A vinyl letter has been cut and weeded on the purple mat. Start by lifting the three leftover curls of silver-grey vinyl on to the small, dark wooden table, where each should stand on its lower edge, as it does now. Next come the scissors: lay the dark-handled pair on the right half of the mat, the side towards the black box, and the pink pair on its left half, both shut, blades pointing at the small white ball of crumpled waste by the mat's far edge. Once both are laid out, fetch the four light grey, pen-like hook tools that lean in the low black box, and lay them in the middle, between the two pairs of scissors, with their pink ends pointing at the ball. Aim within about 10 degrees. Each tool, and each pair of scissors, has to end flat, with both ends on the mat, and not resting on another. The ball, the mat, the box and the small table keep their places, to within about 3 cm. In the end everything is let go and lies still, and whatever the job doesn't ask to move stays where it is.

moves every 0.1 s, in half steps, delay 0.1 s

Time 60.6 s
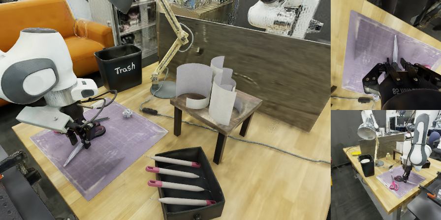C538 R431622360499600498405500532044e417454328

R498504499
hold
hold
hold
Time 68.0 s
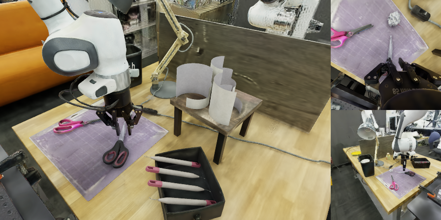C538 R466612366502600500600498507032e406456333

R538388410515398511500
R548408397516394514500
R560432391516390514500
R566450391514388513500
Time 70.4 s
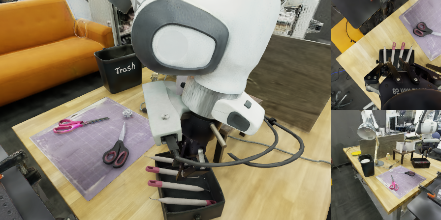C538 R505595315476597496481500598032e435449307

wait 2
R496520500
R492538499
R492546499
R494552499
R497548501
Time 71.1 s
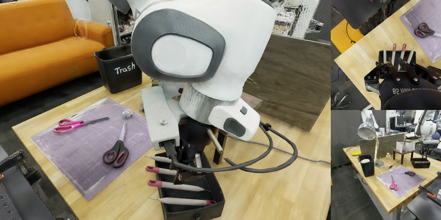C538 R503599315475597495481500598032e437450308

R499542502502502495500
R501534503502502495500
R503526503502502495500
R503522503504502495500
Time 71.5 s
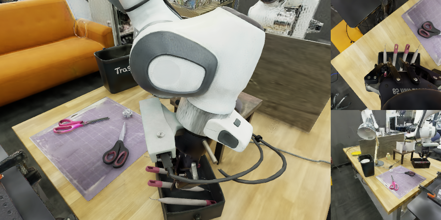C538 R502604314475597494480501598032e439453311

R503522503505502494500
R503522503505502494500
R504522502502504495500
R502516501502504495500
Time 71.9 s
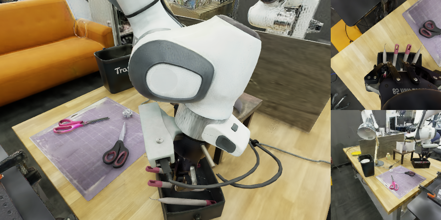C538 R501607315475597494480500598032e440454311

R504512502502504495500
R505508504502504495500
R505504504502502495500
R505504504502502495500
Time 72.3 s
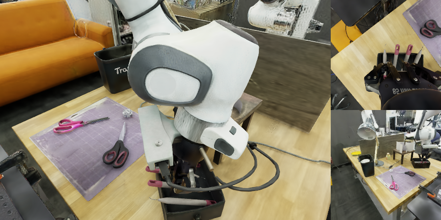C538 R501608314475597494480501598032e441455312

R505504502502504495500
R504504502502502495500
hold
R496502498
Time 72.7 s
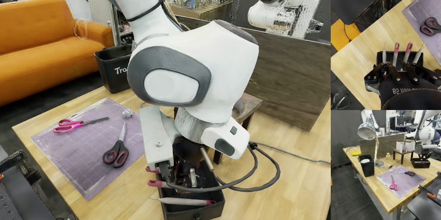C538 R502609315477597495481500598032e441455312

R494500499
R496498500
R497498501
R499496502
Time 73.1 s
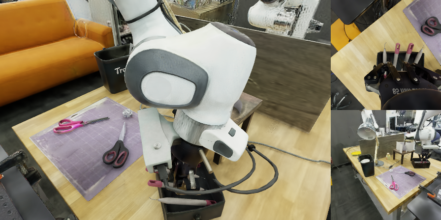C538 R502609315477597495481500598032e441455312

R499496502
R499496502
R499496502
hold
hold
R499496497
R499496497
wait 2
R501498498500502500468
R500500500500500500468
R500500500500500500472
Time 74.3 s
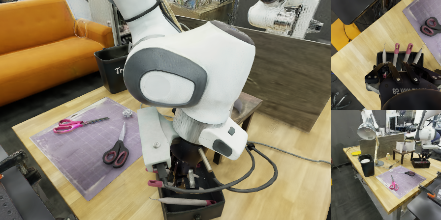C538 R502609315478597496481500598023e440455312

R500502500499500502482
R500502500499500502488
R500502500499500502488
R492478499499500502488
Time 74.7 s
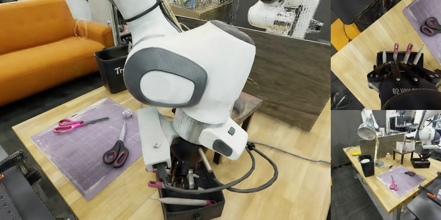C538 R502609315478597496481500598012e440454312

R486456498
R469408497
R454368495501502503490
R432350511501528498490
R412350526503550493490
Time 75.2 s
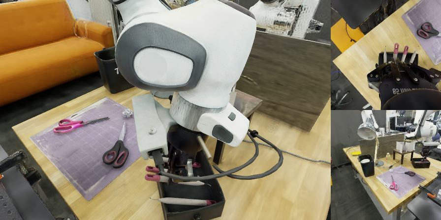C538 R500598314479598495482501598012e433448308

R389386551503576488490
R380422567502588486490
R408458553499570487490
R415488558497574483490
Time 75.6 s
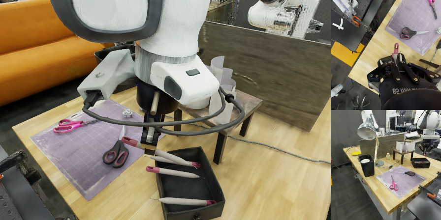C538 R488582322484599502516500599012e418436293

R422508566493586482490
R421526579487600479490
R417540592486606478490
R419552598481612478490
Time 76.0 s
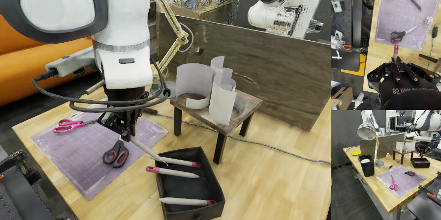C538 R475583332493600504554501584012e412433288

R422564601479618479490e492526606
R427580599475624482490e490540640
R433594601470628484490e486556669
R438608604466630487490e481576691
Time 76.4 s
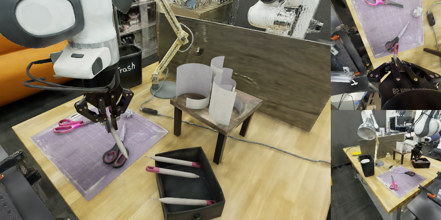C538 R462589344499600498588502548012e410435296

R446618607464630488490e476594702
R453630601465616495490
R461638592468600499490
R481630566476568500490
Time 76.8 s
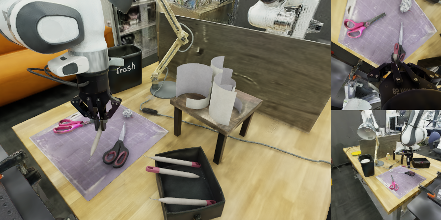C538 R451602358497599486599502488012e407443317

R496620544482544501490e493612624
R504594526488524501490e492590591
R505570518491512500490
R506542516495504502490
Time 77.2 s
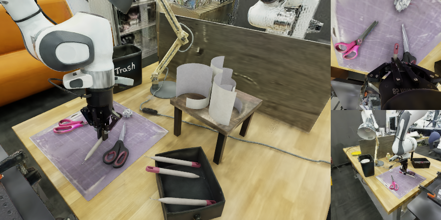C538 R449618363493598480594499465012e405456333

R506524516
R505512513
R504508511
R502508510
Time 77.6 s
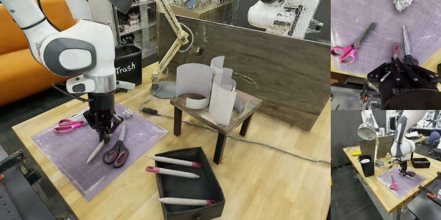C538 R449621364494598479593498464012e405460337

R503508508
R502508505
R503508503
R502506501
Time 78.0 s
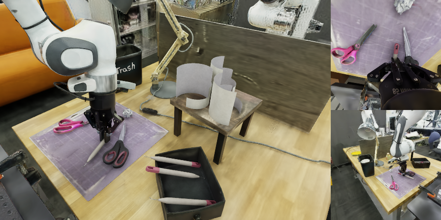C538 R449621365493597479593499464012e405460337

R502504501
hold
hold
hold
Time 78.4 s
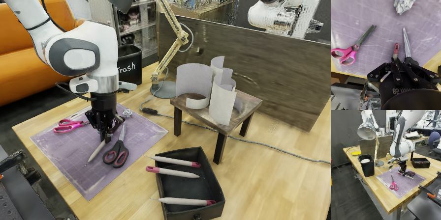C538 R449622365492597478593500464012e405461338

hold
R498500499500500500514
R498500499500500500510
R498500499500500500510
hold
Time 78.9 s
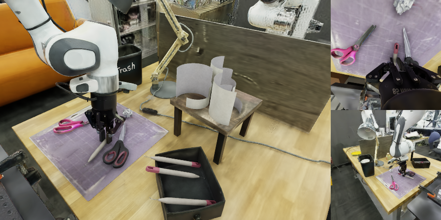C538 R450622365492597478593500464021e405461338

R498476499e475488493
R498452499e467472481
R513418486506484501500
R524388476513468501500
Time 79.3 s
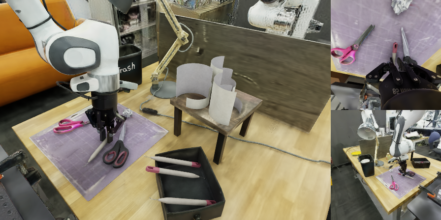C538 R451620365493597478594499465021e404460337

R537382451521442507500
R547384429526422510500
R557398416533410515500
R562412410534404517500
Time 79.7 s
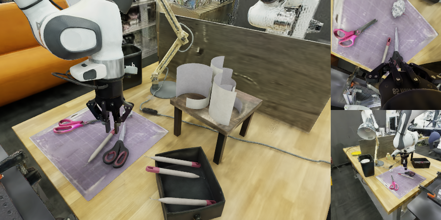C538 R459607361495599485600504494021e406451327

R568426408534400522500
R570436413531398523500
R568446416528396526500
R565452417522396529500
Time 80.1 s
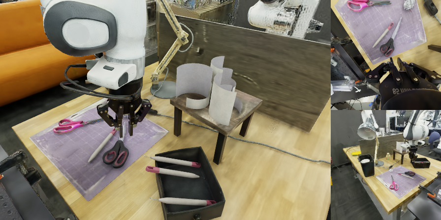C538 R472597347488599497589512544021e416443312

R570460422516396533500
R577466425513396534500
R583478423506396536500
R588492421500396535500
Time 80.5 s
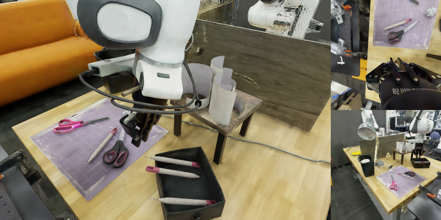C538 R483591333473596497551517584021e424442305

R591508418491396535500
R596518418485396535500
R595532420482408529500
R593540423480422524500
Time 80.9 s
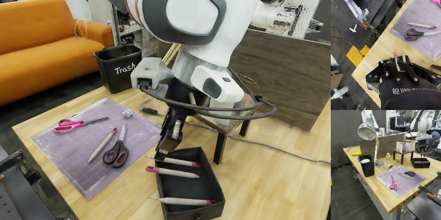C538 R496589321463591480499521598021e434449308

R573548440484448517500
R554552456487466510500
R533536475489482506500
R521518487490490502500
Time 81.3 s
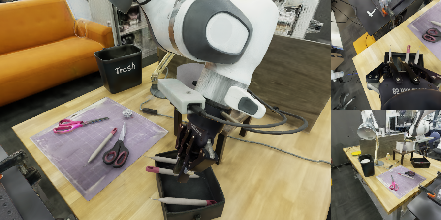C538 R505596312462586466472524593021e442458314

R514502493494494499500
R511492496494496499500
R509490495494496499500
R508490492494496499500
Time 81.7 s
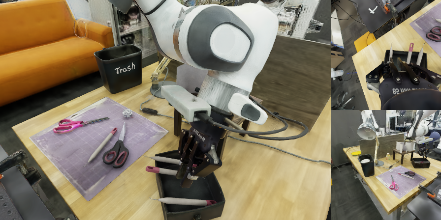C538 R507598312463586464469525592021e444461315

R504494495
R502496496
hold
hold
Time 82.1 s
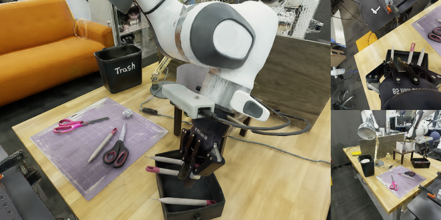C538 R508597311463585462467526591021e444461315

hold
hold
hold
hold
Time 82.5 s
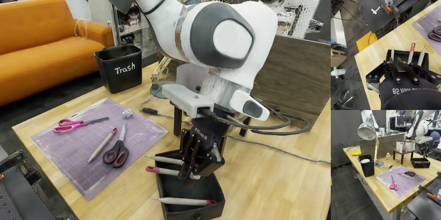C538 R508597311463585461467527591021e445461315

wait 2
R492520492
R487536485
R484544482
R485550480
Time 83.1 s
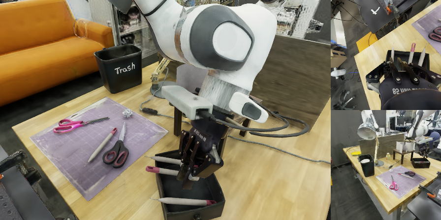C538 R506599310462584461468528591021e445462315

R488548484
R489544486502498495500
R491538490504498495500
R492530492504500495500
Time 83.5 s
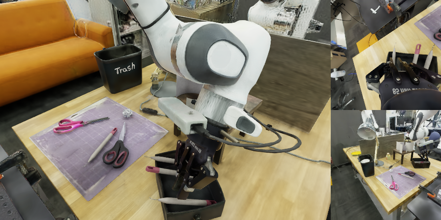C538 R505604307462583460467528590021e446464316

R494528493504500495500
R494528493504500495500
R494530493504500495500
R494528493504500495500
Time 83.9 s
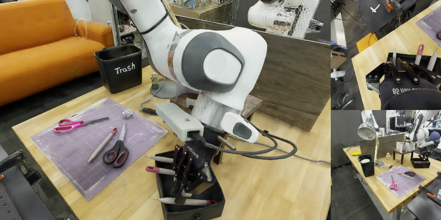C538 R504606306462583460467529590021e447464316

R495524496504500495500
R498518499504500495500
R500516500504500495500
R500514500504500495500
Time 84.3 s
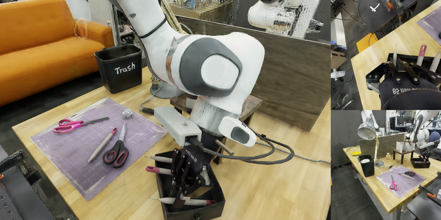C538 R503608306462583460467529590021e447465316

R497512501504500495500
R497508501
R497504503
hold
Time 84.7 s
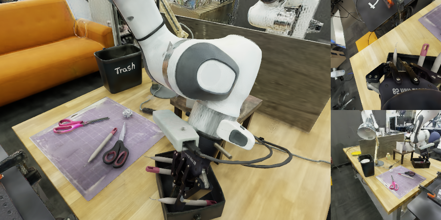C538 R503610305464585461468528590021e447465316

R499496502
R499496502
R499496502
R499496502
R500496500
R500496500
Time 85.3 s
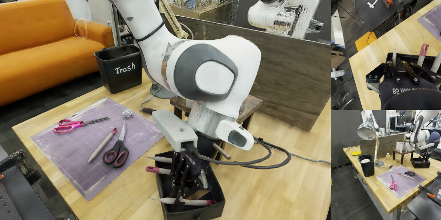C538 R503610306464585461468528591021e447465316

R501496498
R501496498
R501496498
hold
hold
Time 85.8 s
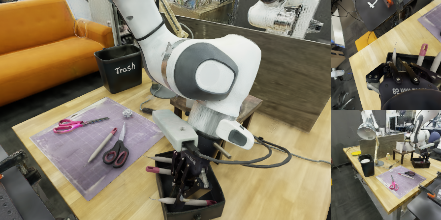C538 R503610306464585461468528591021e447465316

R498500499499500502479
R498500499499500502479
R498500499499500502482
R498500499499500502488
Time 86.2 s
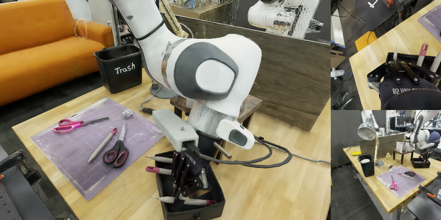C538 R503609306464585462468527591012e447464316

R498500499499500502488
R498500499499500502488
R490478498
R485454495
R472414494
R461378494
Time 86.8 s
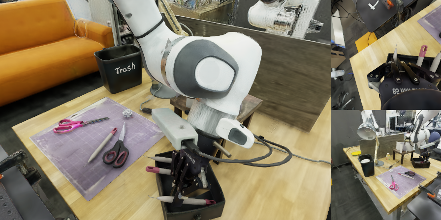C538 R502607305464585461468527591012e445462316

R441370504503494497490
R423374516505490494490
R388404544512478488490
R361432567519468482490
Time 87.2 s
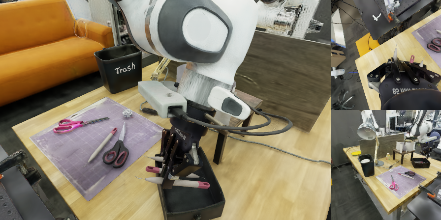C538 R495591308465586463465525590012e435451310

R345470588523462477490
R339496601528458475490
R343518605533456475490
R353532603535456476490
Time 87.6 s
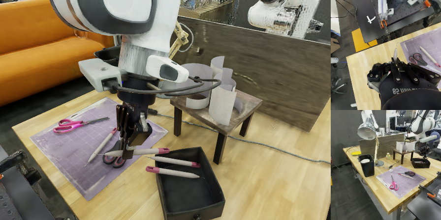C538 R473587322478592468448517584012e420439301

R363546601536456479490
R369558602537456481490
R378574601535458485490
R384590602536458488490
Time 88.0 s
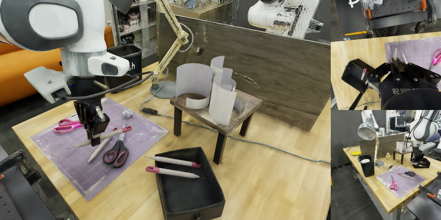C538 R451595338493598482430508571012e412436300

R408606588532462492490
R427622575524468495490
R460624550516478498490
R484620537509488500490
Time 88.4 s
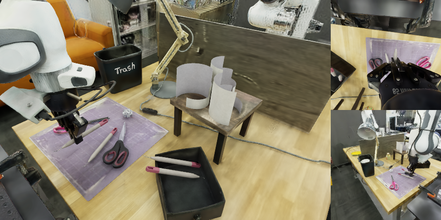C538 R434607349499600496418501557012e412441312

R503596528506494501490
R509574528
R509546528
R507526529
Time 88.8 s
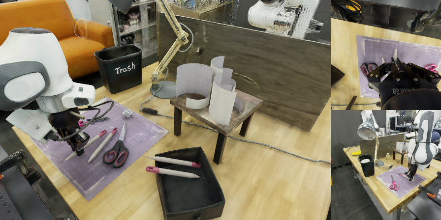C538 R433620350499600497416501554012e418451324

R505514528506500501490
R504508526506500501490
R503508523
R501508522
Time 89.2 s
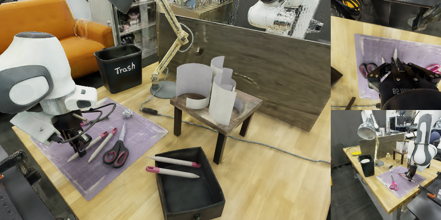C538 R433621351499600498416501554012e419453326

R501508518
R501508512
R500506504
hold
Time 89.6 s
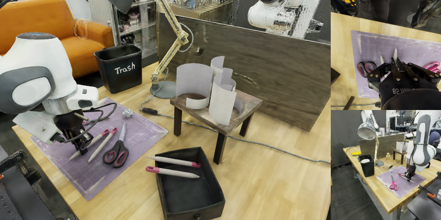C538 R433622353499600500416499554012e420454327

hold
hold
hold
R500498500500498500514
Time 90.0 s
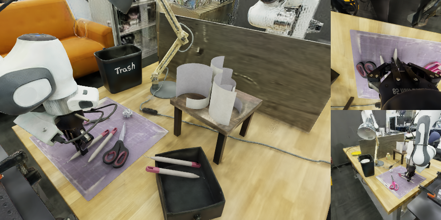C538 R433623354499600500416499554012e421455327

R500498500500500500510
R500498500500500500510
R500496500
R500476500
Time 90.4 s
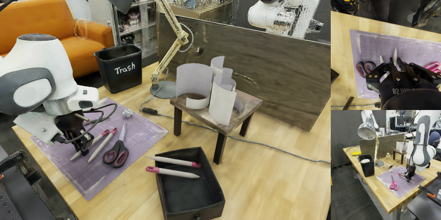C538 R433623354499600500416499554021e421455327

R501454498
R517418492497508503500
R532386482494514508500
R569368463492530518500
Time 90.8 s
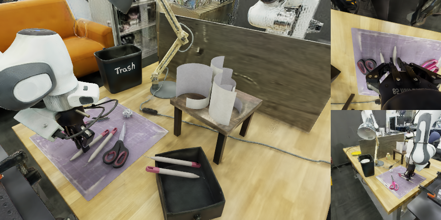C538 R435619355499600500416499555021e420451323

R598362447490544526500
R628376434490554533500
R639394435493556536500
R638420446495558540500
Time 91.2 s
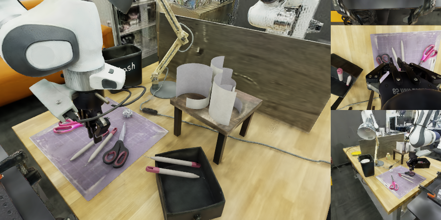C538 R451602348487599497431493572021e422441304

R633438457499558541500
R635458462503558543500
R643472465505558544500
R643492470507556543500
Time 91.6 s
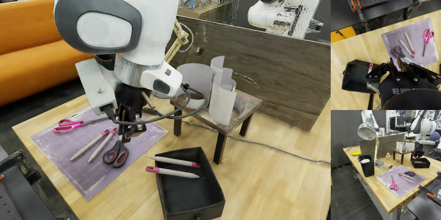C538 R474591337470595503458484589021e427440295

R643508474509554543500
R626526484510542537500
R608540493510532531500
R574548507508520521500
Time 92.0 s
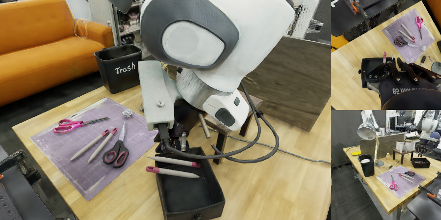C538 R496590329457589516486476596021e441447293

R546550519506512516500
R522532525506506511500
R506514527505502509500
R499498526505502509500
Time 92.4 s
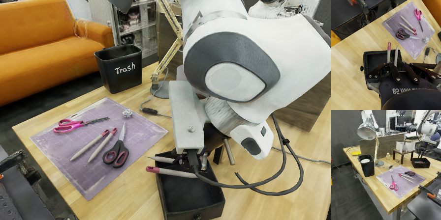C538 R504598327454587520494474596021e451456293

R496488524506502507500
R495486522504502506500
R493488521504502506500
R494492517502500505500
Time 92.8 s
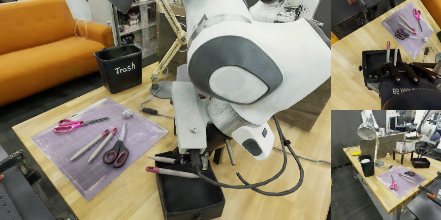C538 R505598328453586521495473596021e452457294

R495496511
R498500504
hold
R501504498
